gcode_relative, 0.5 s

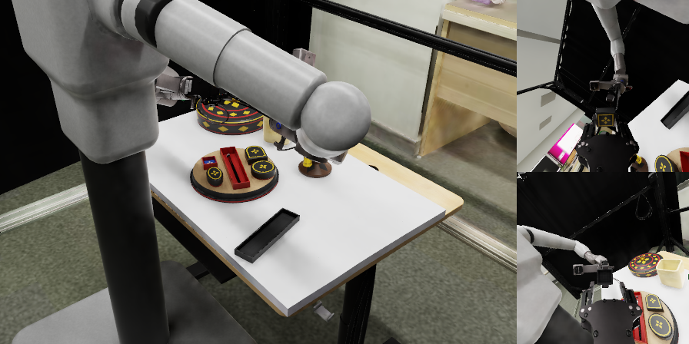R 283 -45 266, 1 100 -3, 86 -3 -51, 60. L 282 2 266, 17 -94 31, -46 -35 -81, 42. Camera -359 -932 783, 51 66 -55, 79 -61 0

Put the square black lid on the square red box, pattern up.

T1 G91 G1 X-4.1 Y-35.5 Z-38.0 A-10.1 B2.4 C-6.6 S65.7
T2 G91 G1 X-2.6 Y9.7 Z-14.6 A7.4 B3.0 C1.6 S0.0
